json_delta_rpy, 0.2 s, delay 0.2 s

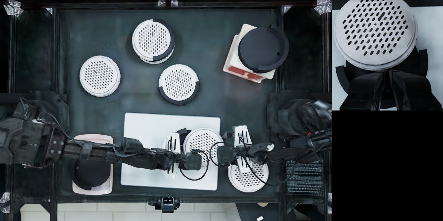R -101 -213 34, -2 37 -93, -99 -11 -2, 51. L -124 -49 27, -5 -46 -88, -100 10 0, 3. Camera 2 -5 867, 3 1 -100, 0 -100 -1

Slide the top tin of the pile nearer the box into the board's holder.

{"right": {"position": {"x": 0.8, "y": -5.1, "z": -2.8}, "rotation": {"roll": 0.3, "pitch": 0.1, "yaw": -0.1}, "grip": 0.82}, "left": {"position": {"x": -3.6, "y": 6.8, "z": 10.4}, "rotation": {"roll": -0.2, "pitch": 0.0, "yaw": 0.3}, "grip": 0.05}}
